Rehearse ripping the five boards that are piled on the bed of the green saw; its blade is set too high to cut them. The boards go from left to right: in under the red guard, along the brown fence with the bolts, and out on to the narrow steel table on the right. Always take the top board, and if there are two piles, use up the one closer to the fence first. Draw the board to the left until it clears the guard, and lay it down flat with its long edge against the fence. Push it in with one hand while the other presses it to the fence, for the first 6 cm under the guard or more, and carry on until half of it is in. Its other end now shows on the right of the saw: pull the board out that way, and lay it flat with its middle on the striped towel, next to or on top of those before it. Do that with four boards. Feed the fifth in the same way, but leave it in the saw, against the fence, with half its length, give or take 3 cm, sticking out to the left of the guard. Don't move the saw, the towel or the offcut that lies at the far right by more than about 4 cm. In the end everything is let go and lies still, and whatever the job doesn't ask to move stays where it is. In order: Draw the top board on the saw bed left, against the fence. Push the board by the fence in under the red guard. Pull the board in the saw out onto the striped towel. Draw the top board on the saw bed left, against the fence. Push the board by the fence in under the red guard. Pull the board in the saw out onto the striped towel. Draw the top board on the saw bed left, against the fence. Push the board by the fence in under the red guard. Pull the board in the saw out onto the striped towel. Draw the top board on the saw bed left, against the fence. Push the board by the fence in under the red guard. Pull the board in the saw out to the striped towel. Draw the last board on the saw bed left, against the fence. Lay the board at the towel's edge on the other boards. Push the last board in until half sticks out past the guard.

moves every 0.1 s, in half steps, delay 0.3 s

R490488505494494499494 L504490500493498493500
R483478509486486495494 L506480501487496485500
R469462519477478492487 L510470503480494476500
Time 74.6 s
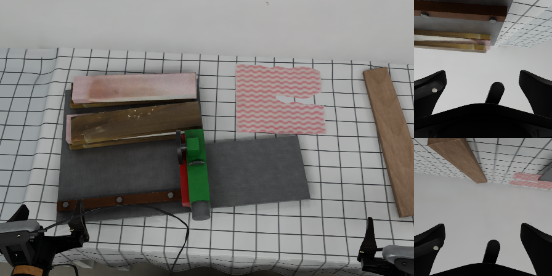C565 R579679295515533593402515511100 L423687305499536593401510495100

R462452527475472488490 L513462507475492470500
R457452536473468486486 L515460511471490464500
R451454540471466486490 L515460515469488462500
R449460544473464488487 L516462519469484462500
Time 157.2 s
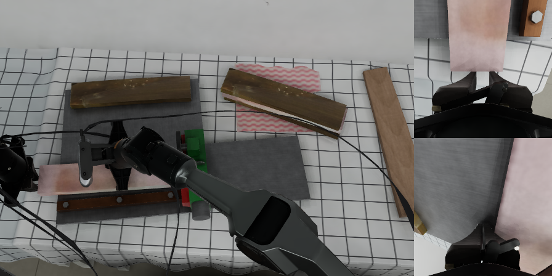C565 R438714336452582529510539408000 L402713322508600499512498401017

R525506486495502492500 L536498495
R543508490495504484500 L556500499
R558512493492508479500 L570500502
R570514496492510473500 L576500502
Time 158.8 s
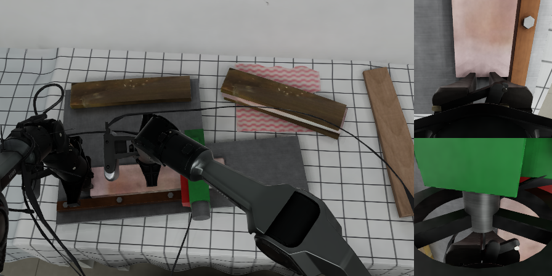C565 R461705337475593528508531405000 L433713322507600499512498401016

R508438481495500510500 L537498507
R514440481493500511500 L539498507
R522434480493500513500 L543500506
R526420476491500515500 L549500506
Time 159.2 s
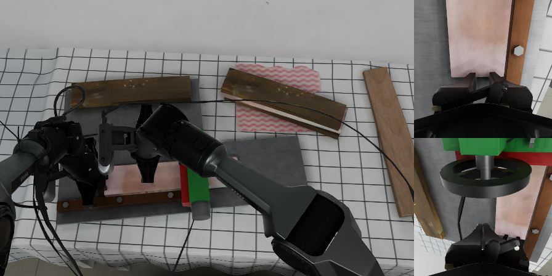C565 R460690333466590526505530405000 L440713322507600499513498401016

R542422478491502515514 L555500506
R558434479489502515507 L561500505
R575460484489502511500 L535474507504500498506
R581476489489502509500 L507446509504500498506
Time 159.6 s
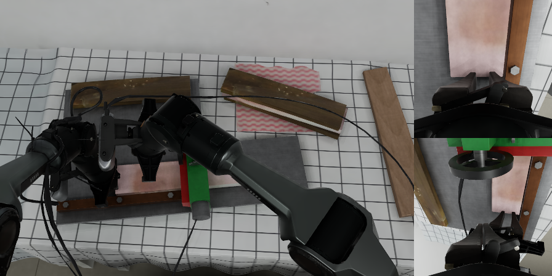C565 R463679329460589523503526404004 L447713322507600499512499401016

R582488495491504507506 L495438533504502496528
R582492499493504507507 L494440553503502492525
R582494499493504507507 L500458570505504490526
R582496499495502506500 L504476576505504488515
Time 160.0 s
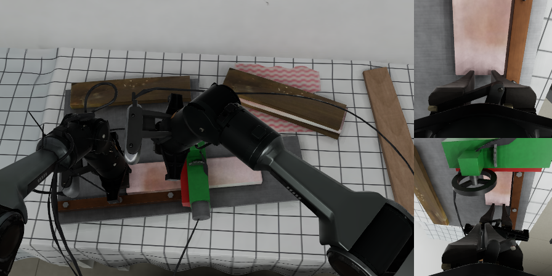C565 R476674326457589517500519402007 L450708325508600501513500401034

R582498499494502504506 L506492578503504488511
R582500499492502505505 L507498580503502486500
R580510499492502505507 L507502580503502486506
R580520497490500503505 L507502580503502486500
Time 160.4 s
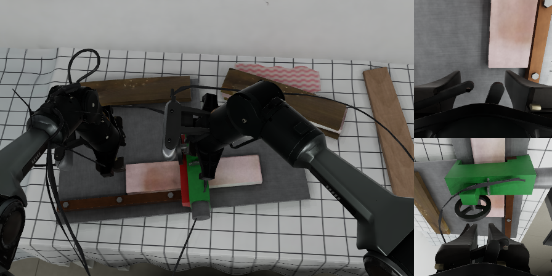C565 R490674326456589513498514401016 L450702338512599505510503401062

R566542497488494499520 L507502580503504486507
R554556498488490497518 L507500580503504486505
R530570500490486495525 L507500580503504486507
R514582501489486493517 L507500580503504486505
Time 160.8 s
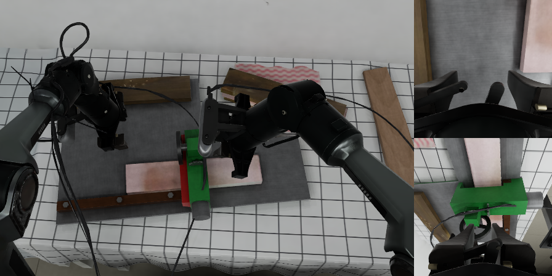C565 R502677327456589509497509400032 L450703353519598506510504401071

R504562500492490495508 L506498552501502490500
R498556502494492497515 L506498546501502490500
R492552505496492496515 L508498546501502490500
R491554507496492496507 L508498548503502490500
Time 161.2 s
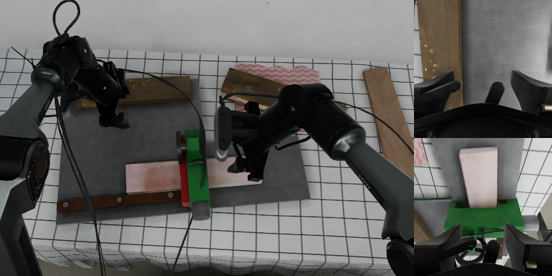C565 R506688326459591501504503400057 L449704366525597507508505400077

R494540504498494498500 L507496532501502492500
R492530505500494498515 L506496526501500494509
R490526505500494500515 L506496524501500494509
R490528503498494498506 L506496526501500494500
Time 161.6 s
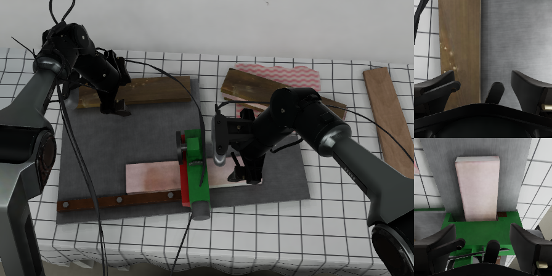C565 R506695327461592498508501400071 L450705372528596508507506400077

R492524505 L506496522501500494500
R493518507 L506494520501500494500
R493516507502496500500 L507494517501502494500
R493516507 L507494517501502494500
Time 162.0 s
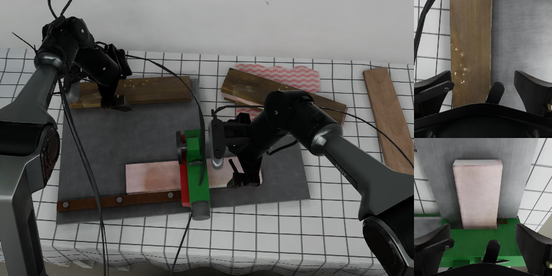C565 R505700327463593495510499401086 L450705377529595508507506400086

R493516507502494500500 L507494515501502494500
R495512506 L507494509
R496506504 L506496505
R498502504 L506494501
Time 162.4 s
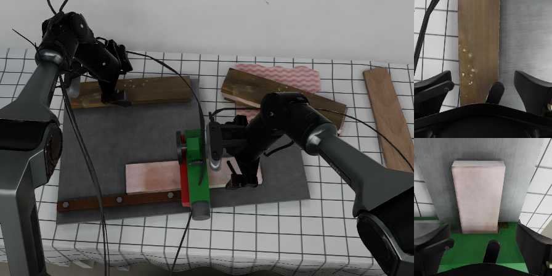C565 R505702327464593494511498401086 L450705380531595508507506400086

R498502504 L506494501
R498502504 L506494501
R498502504 L506494501
R498502504 L504494502
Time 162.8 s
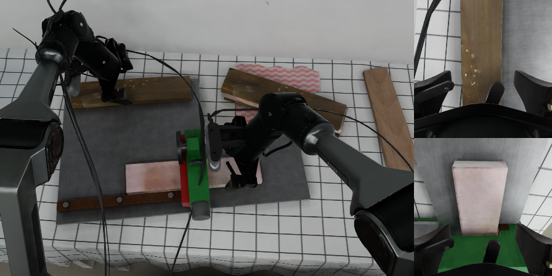C565 R504703327464593494513498401086 L450705380531595508507506400086

L502496500
hold
hold
hold
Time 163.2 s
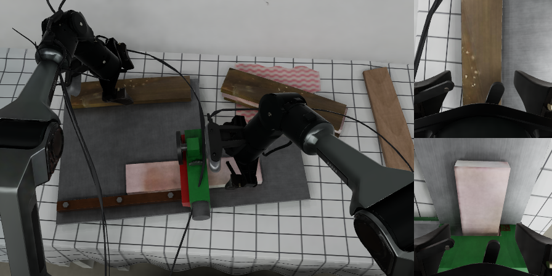C565 R504703328464593494514499401086 L450705381533594508507506400086

hold
R500516502498502500500 L500510500498498500500
R500528504498504500500 L500522500494498500500
R500536504 L500528502492498501500
R504534502498506500500 L502530502492498501500
R506532498 L500526500492498501500
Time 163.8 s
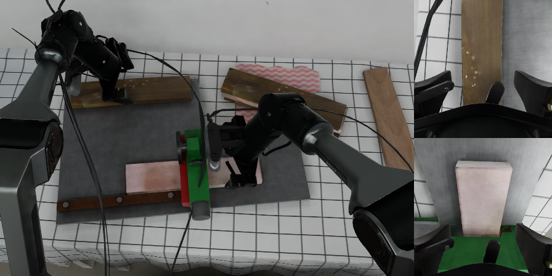C565 R504705328464593495513500401086 L450705381533594508507506400086

R506528496 L500520498494498500500
R505526494 L502518498
R505526494 L500520500494498500500
R505526494 L500522500
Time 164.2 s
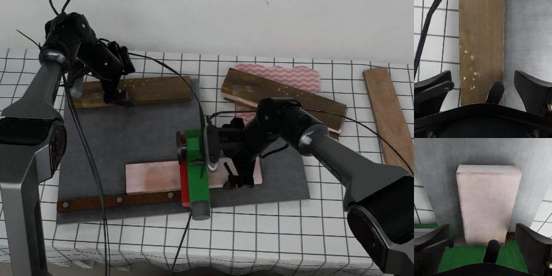C565 R503709329463593496512500401086 L450709381533594505506503400086

R505522492 L500520500
R507516491 L502514498
R507512491 L502508500
R507510491 L500508500
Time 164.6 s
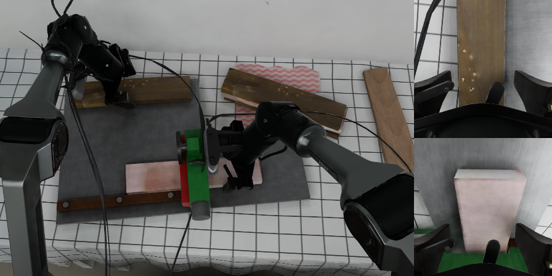C565 R503712329463593496512500401086 L450712381533594503506501400086

R507510493 L500508500
R507508493 L502508500
R507508491 L502506500
R505506494498502498463 L500504500498498500463
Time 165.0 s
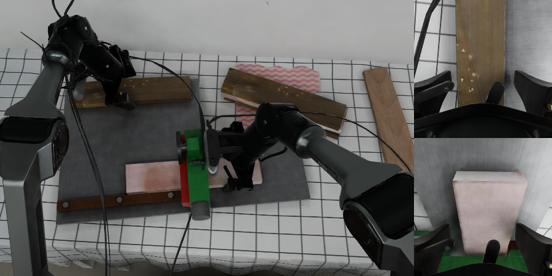C565 R503712329463593496512500401086 L450712381533594503506501400086

R504504496498502498463 L500502500500500500463
R502500500500502500479 L502500502500500500478
R500500500500500500488 L502500500500500500486
R500500500500500500488 L500500500500500500486
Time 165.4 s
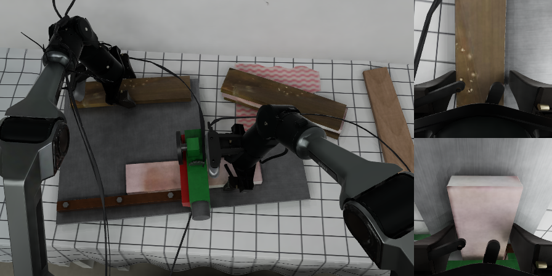C565 R504714328463593495511499401062 L450713381533594502508500400064

R500500500500500500488 L500500500500500500486
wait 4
R530498504 L496488500502500500490
R561496505 L492474501506500500490
R581496507 L490466499508500499490
R589496507 L478468482506500500490
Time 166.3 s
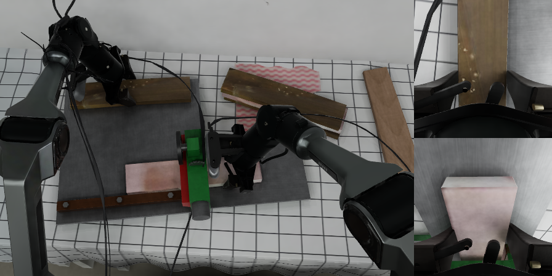C565 R504714328463593495511499401062 L450713381533594502508500400064

R587496507 L471472466506500500490
R585496503500494500490 L468476458
R587496503500492500490 L468480454506500500490
R588496501500492500490 L468480454506498500490
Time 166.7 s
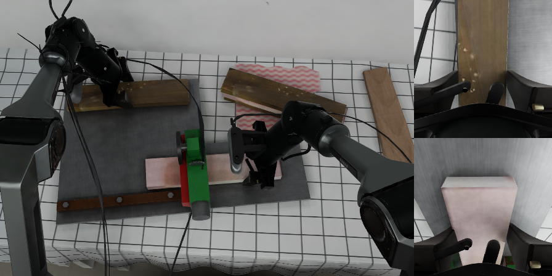C565 R518714331463593496509499400062 L448711376533595501508498400064

R586496501500492500490 L468480454506498500490
R586496499500494500490 L468482454
R586496499498496500490 L468482452
R586496499498498500490 L470484452506500500490
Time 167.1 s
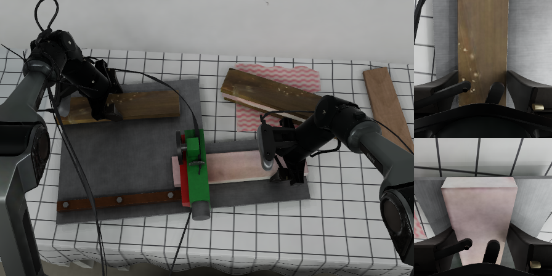C565 R531714332463593496510500401062 L443711369532595501509498400064

R586494501500500500490 L478484450
R586494499498502500490 L486484447504500500490
R580494499 L492486447
R551470514498506500490 L500486446
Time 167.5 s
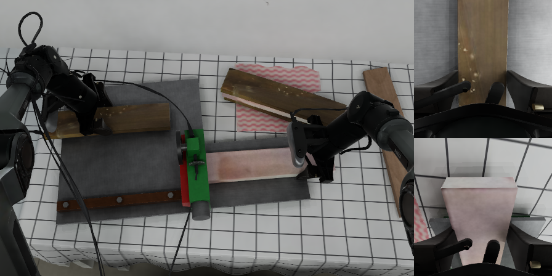C565 R547714334462593497508500400062 L438710358532595501510498401064

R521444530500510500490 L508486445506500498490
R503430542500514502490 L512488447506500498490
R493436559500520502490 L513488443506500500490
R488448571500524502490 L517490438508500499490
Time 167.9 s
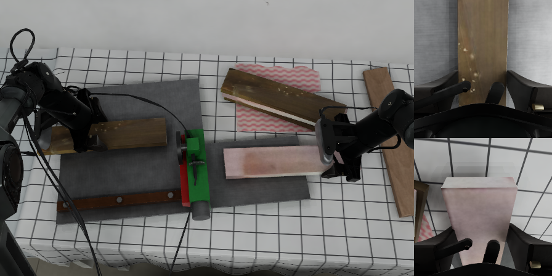C565 R558711336463593498504500400062 L438710348532595500510497401064

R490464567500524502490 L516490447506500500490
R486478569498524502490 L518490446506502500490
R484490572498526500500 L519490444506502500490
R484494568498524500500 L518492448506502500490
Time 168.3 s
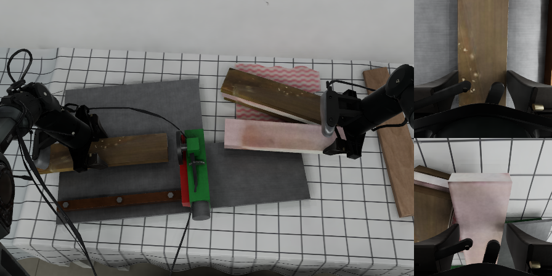C565 R558703348463593505489502401050 L439709337533595501512497401064

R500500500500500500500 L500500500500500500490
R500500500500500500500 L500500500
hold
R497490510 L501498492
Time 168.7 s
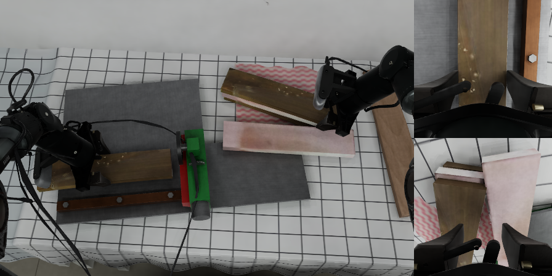C565 R556703357463593509477500403050 L441709329533595501512497401064

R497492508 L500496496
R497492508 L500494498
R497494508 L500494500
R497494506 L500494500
